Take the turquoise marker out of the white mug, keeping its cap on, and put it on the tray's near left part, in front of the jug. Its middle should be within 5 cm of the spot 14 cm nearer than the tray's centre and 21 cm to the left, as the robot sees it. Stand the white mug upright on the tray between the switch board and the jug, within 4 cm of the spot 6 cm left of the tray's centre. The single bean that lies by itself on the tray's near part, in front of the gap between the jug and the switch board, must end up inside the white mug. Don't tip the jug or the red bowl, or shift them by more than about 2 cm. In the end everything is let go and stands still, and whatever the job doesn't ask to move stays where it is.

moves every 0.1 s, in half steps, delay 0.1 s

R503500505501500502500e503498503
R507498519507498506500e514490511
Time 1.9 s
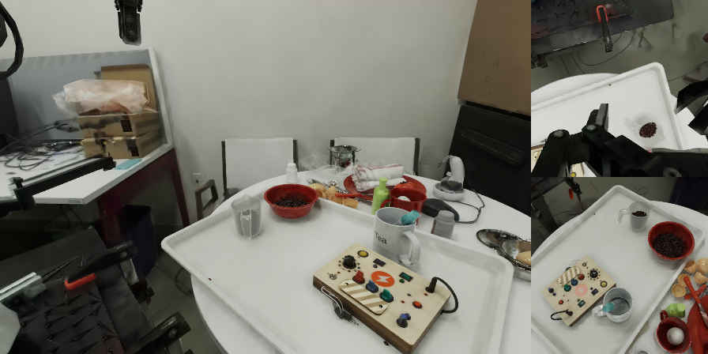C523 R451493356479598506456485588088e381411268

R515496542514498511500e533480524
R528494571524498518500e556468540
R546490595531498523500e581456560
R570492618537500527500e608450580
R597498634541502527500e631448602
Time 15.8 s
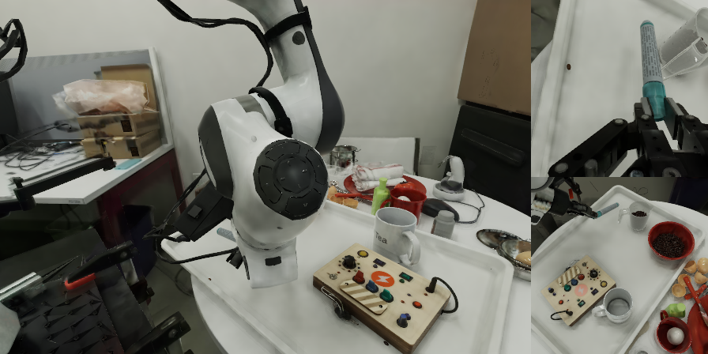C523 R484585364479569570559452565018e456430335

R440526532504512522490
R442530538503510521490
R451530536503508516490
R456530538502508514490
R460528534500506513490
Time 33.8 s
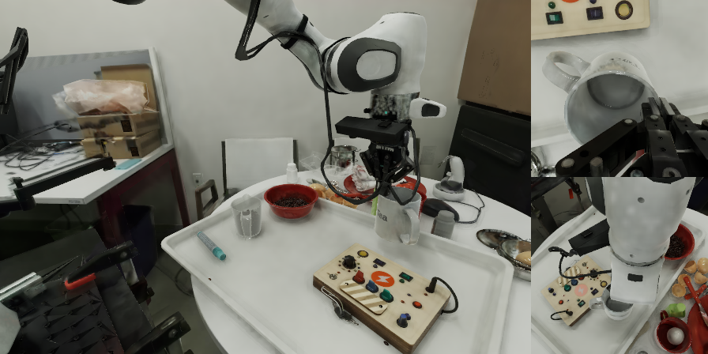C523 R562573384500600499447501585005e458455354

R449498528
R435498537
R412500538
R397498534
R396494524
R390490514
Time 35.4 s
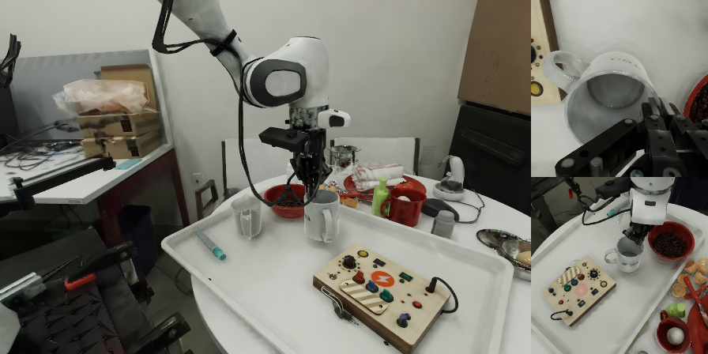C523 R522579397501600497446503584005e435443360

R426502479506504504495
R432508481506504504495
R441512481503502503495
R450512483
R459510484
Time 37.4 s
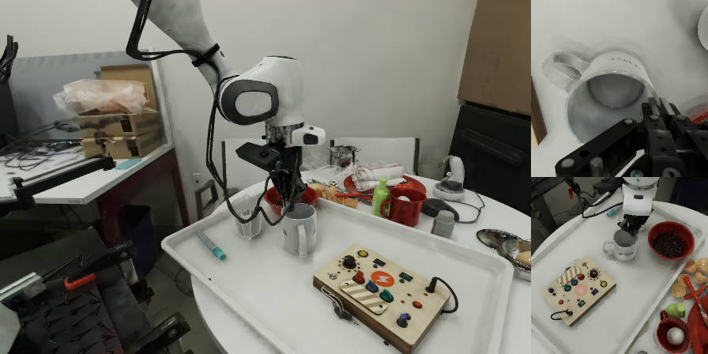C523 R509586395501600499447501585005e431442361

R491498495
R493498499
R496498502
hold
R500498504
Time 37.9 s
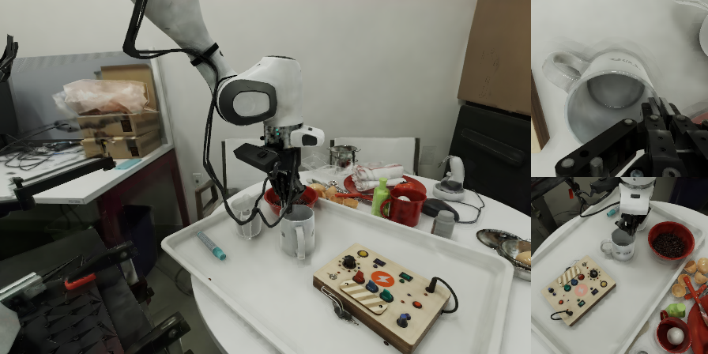C523 R508586394500600499447501585005e431441361

R500498504
R500498504501500502520
R500498504501500502521
R500498504501500502519
R501500502501502502510
hold
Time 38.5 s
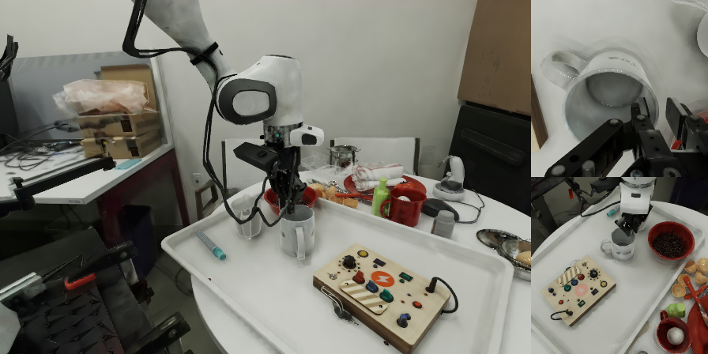C523 R508586394500600500447500585025e430440361

hold
hold
hold
hold
hold
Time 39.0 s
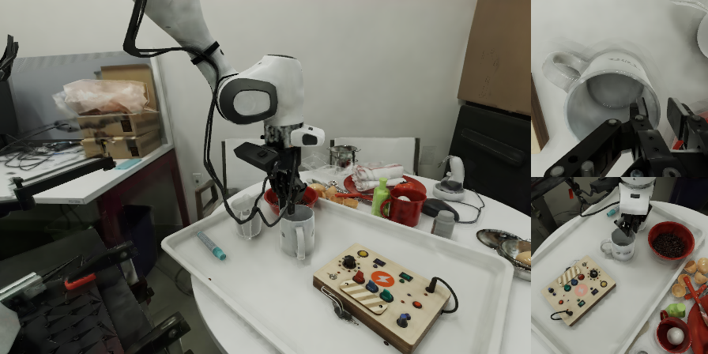C523 R508586394499600500447500585026e431440360

R502502504
R502502504
R501468502
R501432502
R487424491
R472428478499498498500
R441452454497494497500
R418474437495490498500
R411486427494486496500
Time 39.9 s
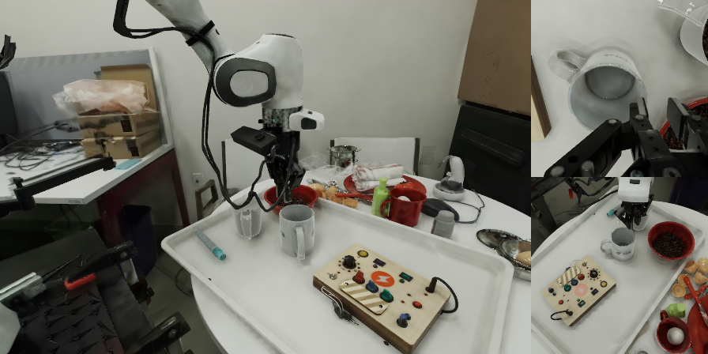C523 R505577394498600503448497585026e428433356

R410490420493484494500
R411488422496482495500
R412486424497482495500
R413490426500482496500
R412494428500482496500
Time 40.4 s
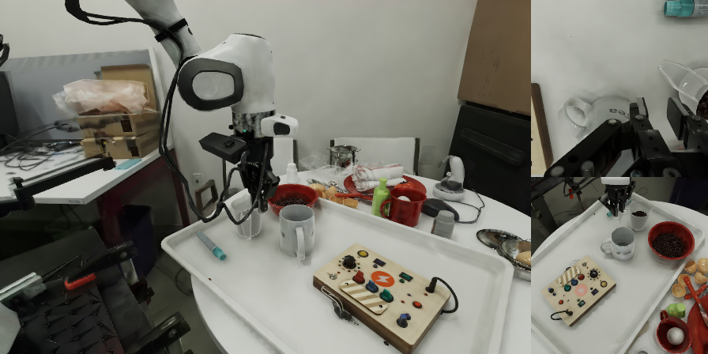C523 R489577382498600499440499580026e422425350

R429496442502486495500
R435508446502486495500
R438522447502486495500
R456518457500488496500
R464534455499488494500
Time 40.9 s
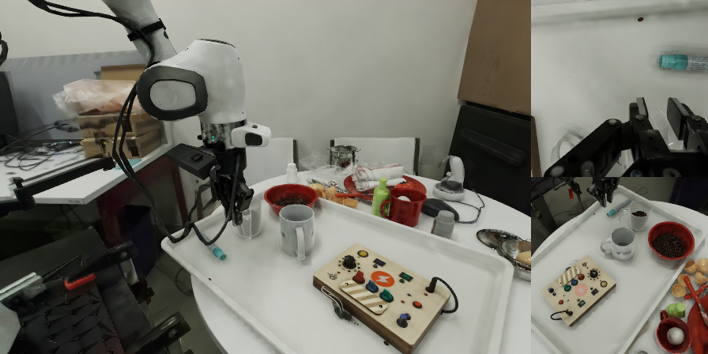C523 R476580374497600500435498576026e420422347

R472544458499488494500
R476550458499488494500
R483554457497490495500
R492552459495492494500
R497548466495492494500
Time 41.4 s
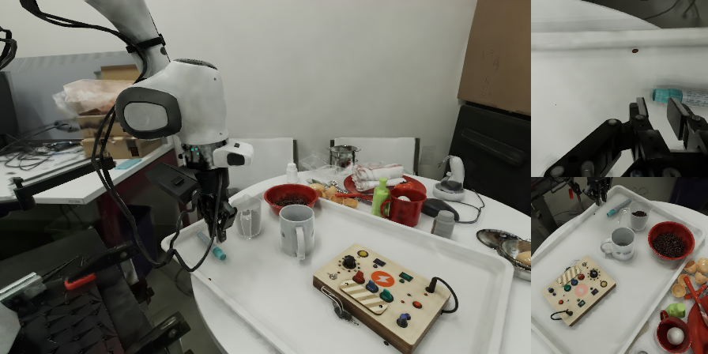C523 R467588369497600502430496572026e424424349

R504542472495492494500
R508538479497494493500
R511534482496496491500
R513532481494496492500
R512530479494496492500
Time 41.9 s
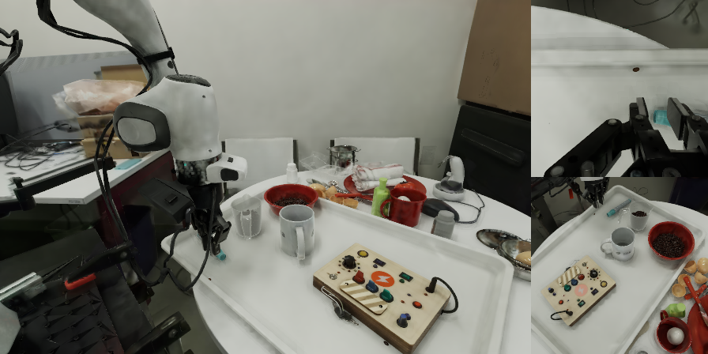C523 R465593367497600503429496570026e428427351

R512530479494496492500
R512528479494496492500
R517522479494496492500
R519518480494496492500
R519514480494498492500
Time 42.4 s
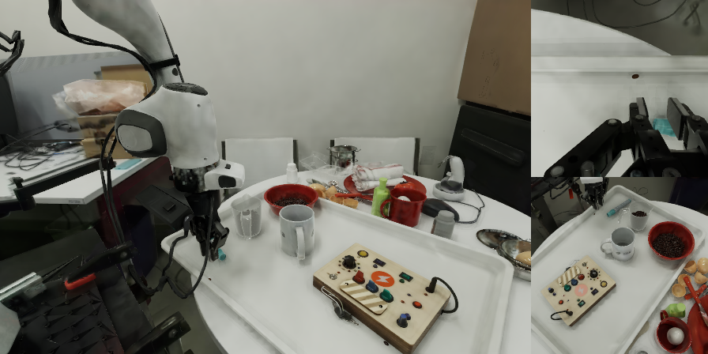C523 R464596367497600503428496569026e429430353

R518512481494498492500
R518510481492498493500
R518510481492498493500
R514510483493498494500
R510508489496498495500
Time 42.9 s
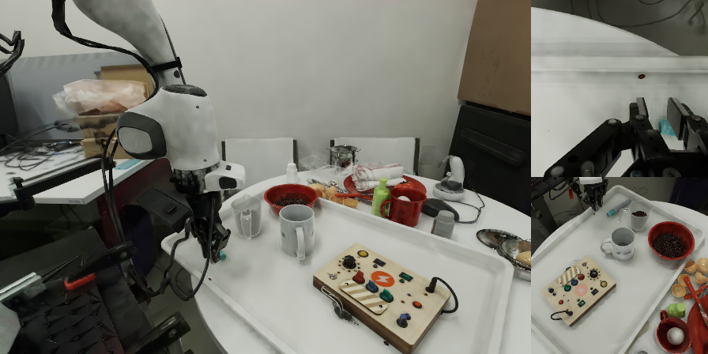C523 R465596365499600501428499569026e430431354

R506506495
hold
hold
R499496503
R498496501
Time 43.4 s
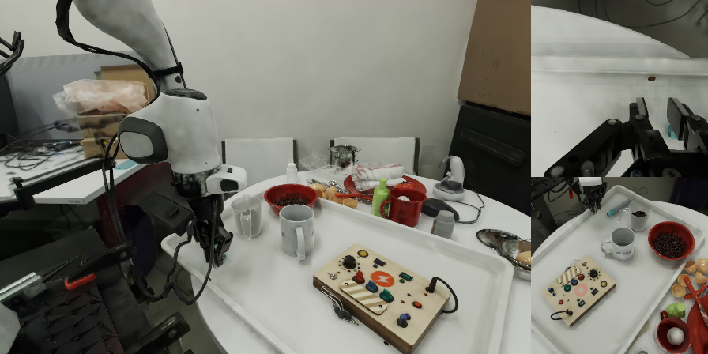C523 R466597364500600500427501568026e430432355

R498496501
R498496501
R498496501
R498496501
R498496501
R498496501
R498496501
R498496501
R498496501
R498496501
R498496501
R497496499
hold
R497498497
R497500497
R497500497
R495504494
R493510490
R495514489
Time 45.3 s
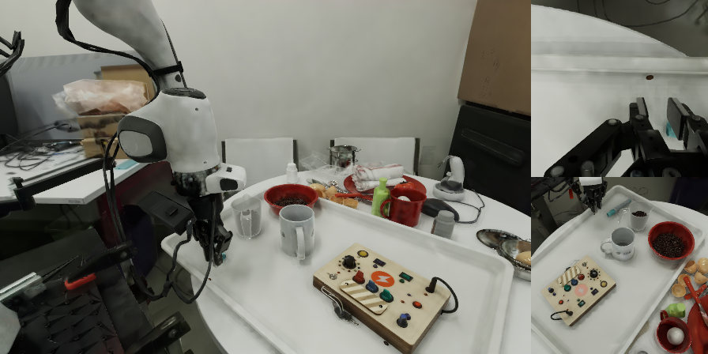C523 R466597365500600500427500569026e430432354

R497518488
R499522487
R501524488
R504530489
R508534494
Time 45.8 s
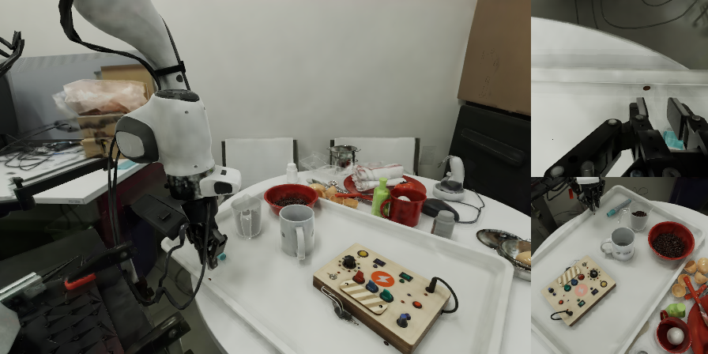C523 R463598362500600501427499568026e430432355

R510538498
R512542501
R512540503
R512540503
R513538505
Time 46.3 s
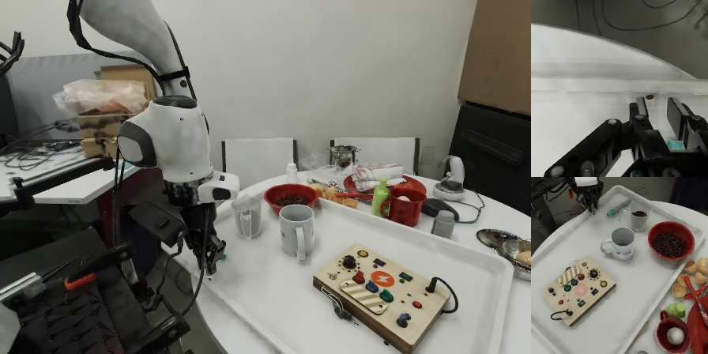C523 R463600361500600500427500568026e430435357

R511536506
R511536506
R511536506
R511536506
R511536506
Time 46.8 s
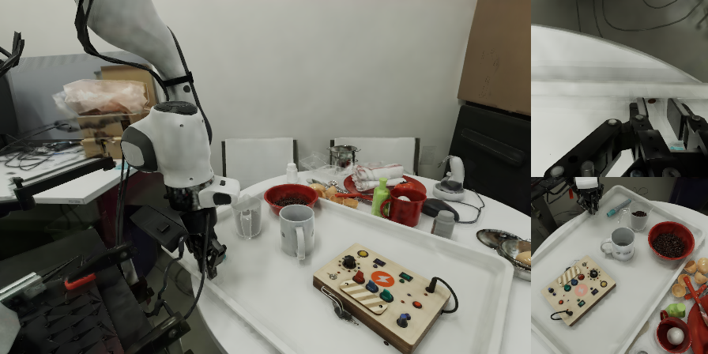C523 R463603362500600500427500568026e431437358

R511536504
R512536503
R512536501
R511538499
R511538499
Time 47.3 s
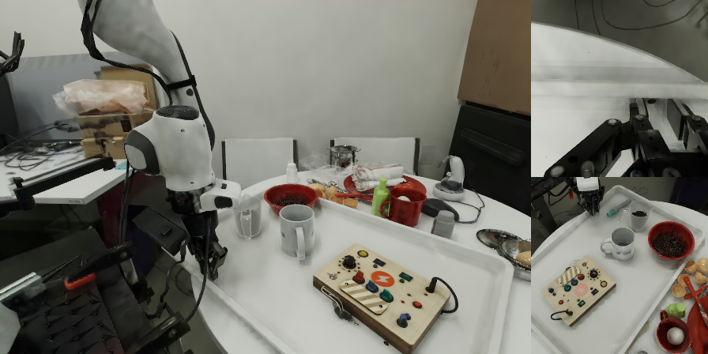C523 R463604362500600501427500569026e431439359

R510538498
R508538498
R507538497
R507540497
R507544497
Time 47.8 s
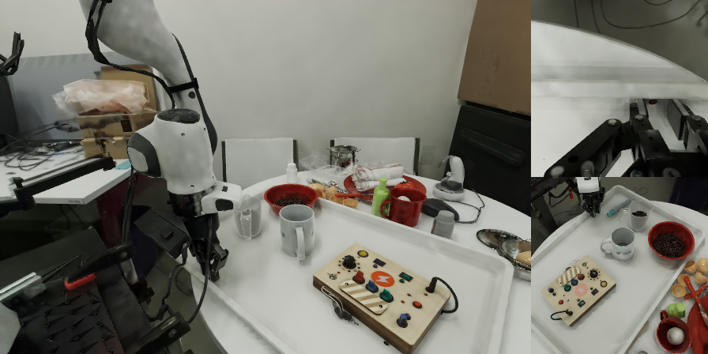C523 R463606363501600501427500569026e431440360

R507544497496500502474
R507544497497500503474
R500500500500500500477
R500500500500500500486
R500500500500500500494
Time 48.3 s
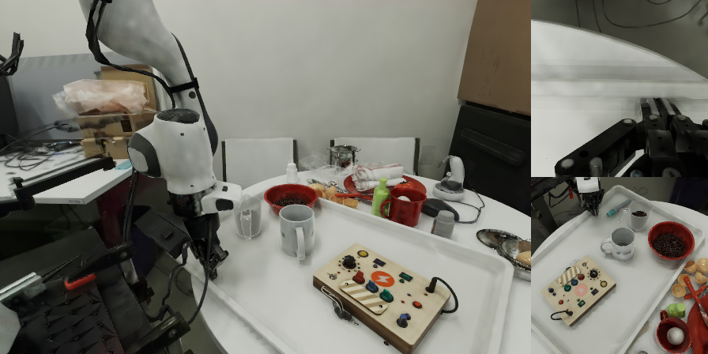C523 R464605362501600501427500569006e430440360

R500500500500500500494
R502500499500500500494
hold
hold
hold
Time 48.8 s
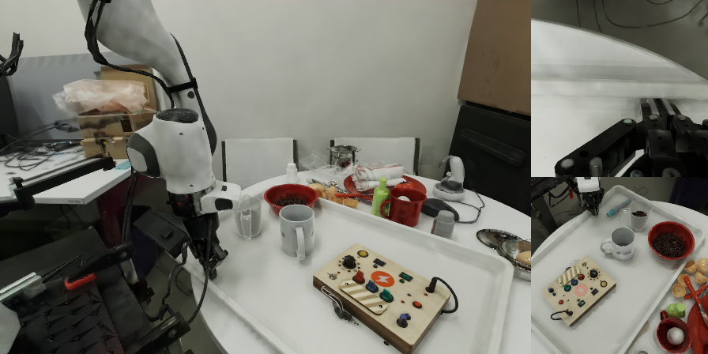C523 R464605362502600501427501568006e430440360

hold
hold
hold
hold
R506474504
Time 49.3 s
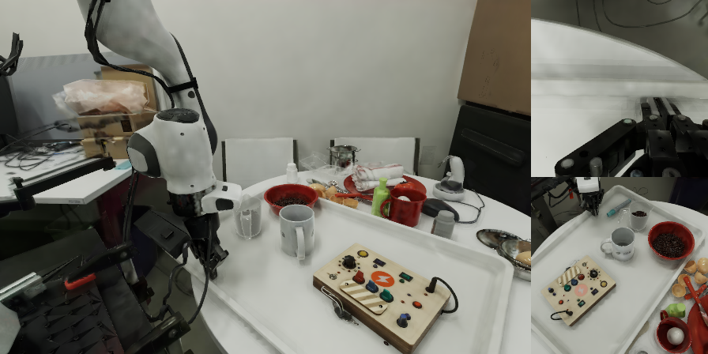C523 R464605362501600501427500569006e430439360

R514446507
R529430515
R542420520
R556422527
R569428530
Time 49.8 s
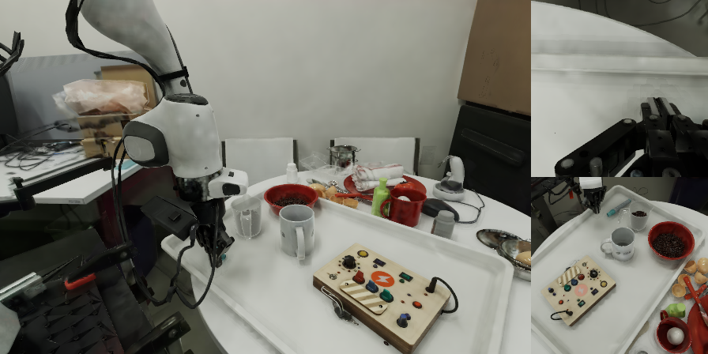C523 R469597366502600500427501568006e430433355

R560444525
R559450528
R559454532
R561456536
R568454543
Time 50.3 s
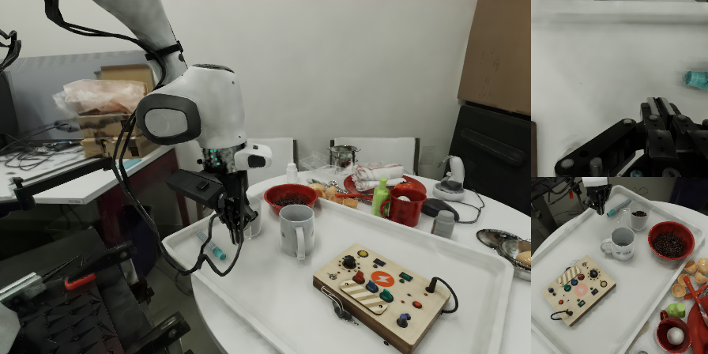C523 R481587370501600500428501569006e428426350

R578454550
R576460546
R582462548
R585466551
R573476543
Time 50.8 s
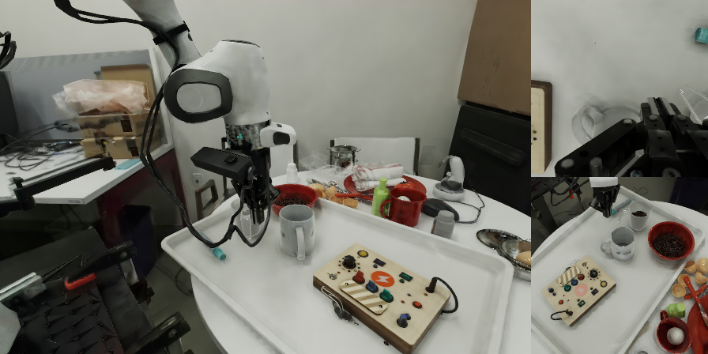C523 R493578376501600501428500569006e426425349

R576484546
R575494543
R577502542
R564510530
R562516524
